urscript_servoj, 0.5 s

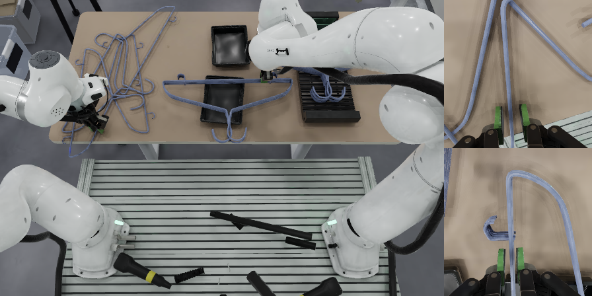R joints 31 6 -1 -124 -1 131 121, 479 -133 62, 1 -1 -100, -100 -3 -1, 12. L joints -30 -37 39 -169 33 133 -6, 305 432 16, -1 -1 -100, -25 -97 1, 21. Camera -192 7 945, 42 0 -91, 0 -100 0
servoj([0.5463, 0.1047, -0.0101, -2.1695, -0.0118, 2.2826, 2.1068]) # right
rq_move(216) # right
servoj([-0.5157, -0.6444, 0.6831, -2.9487, 0.5720, 2.3271, -0.0964]) # left
rq_move(191) # left

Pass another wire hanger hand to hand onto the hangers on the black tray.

servoj([0.5565, 0.0747, -0.0121, -2.1199, -0.0115, 2.2031, 2.1139]) # right
rq_move(194) # right
servoj([-0.5427, -0.6507, 0.7149, -2.9431, 0.5962, 2.3194, -0.1134]) # left
rq_move(255) # left
